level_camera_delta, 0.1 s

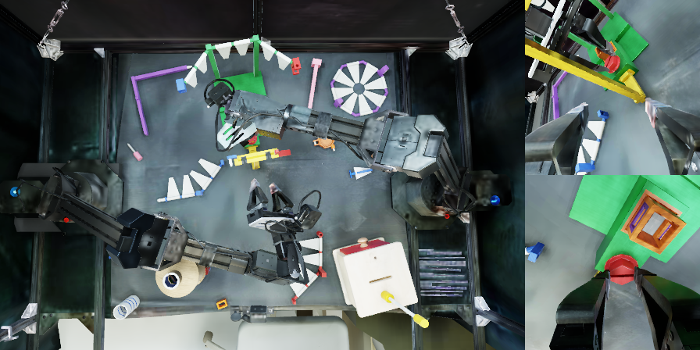R -16 797 175, 6 100 -6, 75 0 66, 23. L 20 756 43, -20 36 91, 70 71 -12, 58. Camera 857, 2 100 9, 100 -2 0

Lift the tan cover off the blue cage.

R501505500500500499477 L500500500500500500501
